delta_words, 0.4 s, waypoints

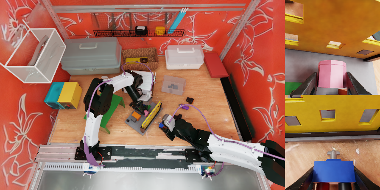R 104 799 266, -62 60 51, 62 -2 78, 44. L -3 778 347, 48 64 -60, -52 -34 -78, 34. Camera 845, -2 86 51, 100 2 0

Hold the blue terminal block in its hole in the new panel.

R left 14 up 21 away 5 tipaway 2 ccw 2 tipleft 4 close 44 L right 0 tipaway 0 close 34
